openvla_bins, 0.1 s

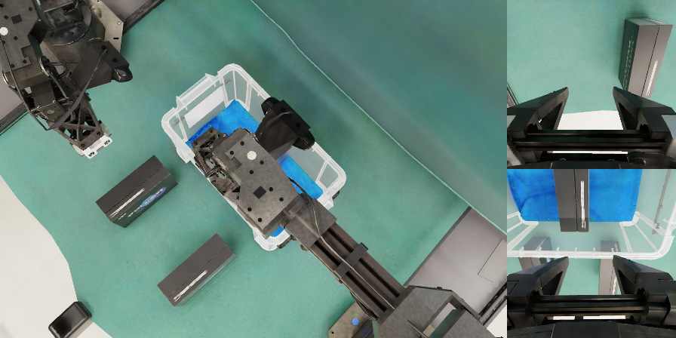R -30 28 706, -4 22 97, 67 73 -14, 56. L -293 -63 765, 3 31 95, 67 70 -25, 55. Camera 895, 0 -26 -97

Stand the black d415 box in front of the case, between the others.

134 120 140 128 129 128 255 128 128 128 128 128 128 255
